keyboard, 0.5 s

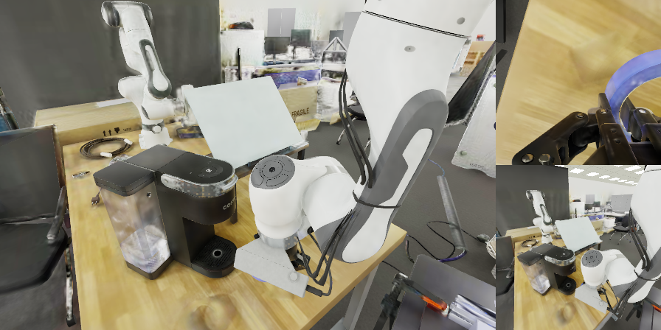R 82 519 401, 13 96 24, -88 0 47, 16. Camera 584, 0 49 87, 100 1 0

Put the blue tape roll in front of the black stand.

> d28 f2 w53 x16
